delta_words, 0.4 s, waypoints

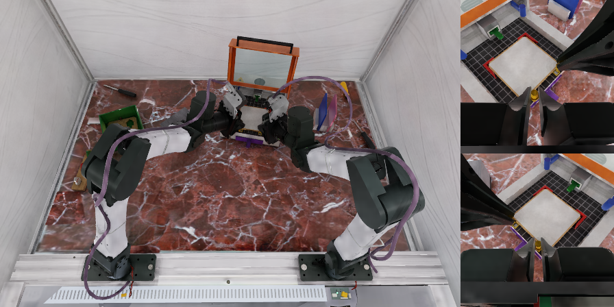R 113 742 547, -52 35 78, 83 -1 56, 9. L 45 743 559, 79 35 51, 54 0 -84, 9. Camera 857, 1 86 51, 100 -1 0

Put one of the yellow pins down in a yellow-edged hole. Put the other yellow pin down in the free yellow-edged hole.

R right 0 tipaway 0 close 9 L up 3 away 2 tipaway 1 close 9
